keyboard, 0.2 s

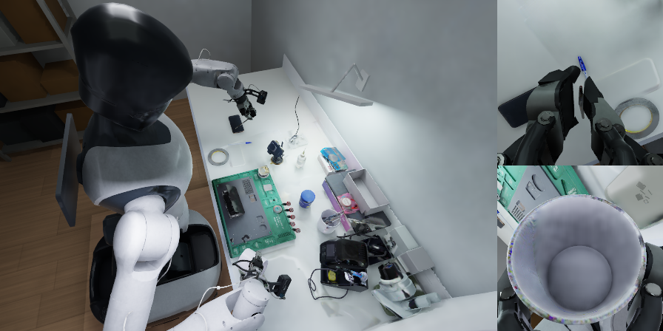R 24 957 225, 7 78 62, -37 60 -71, 94. L 16 881 918, 41 91 -8, -20 1 -98, 3. Camera 1085, 0 82 58, 100 -1 0

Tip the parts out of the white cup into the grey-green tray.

R> d3 r6 s4 k2 q2 l4 x41 L> x3
